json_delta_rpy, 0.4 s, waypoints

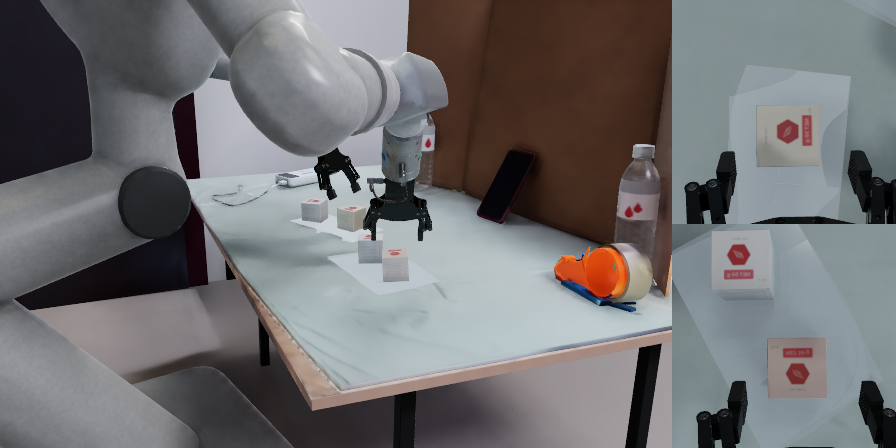R 378 -145 91, 29 41 -87, 81 -58 0, 69. L 465 151 91, 15 -48 -87, -95 -30 -1, 69. Camera -271 -976 416, 51 81 -29, 84 -54 0

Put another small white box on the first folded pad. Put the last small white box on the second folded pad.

{"right": {"position": {"x": -27.0, "y": -34.9, "z": 40.0}, "rotation": {"roll": 0.0, "pitch": -0.1, "yaw": -0.3}, "grip": 1.00}, "left": {"position": {"x": -25.2, "y": 81.3, "z": 40.0}, "rotation": {"roll": 0.1, "pitch": -0.3, "yaw": -0.6}}}
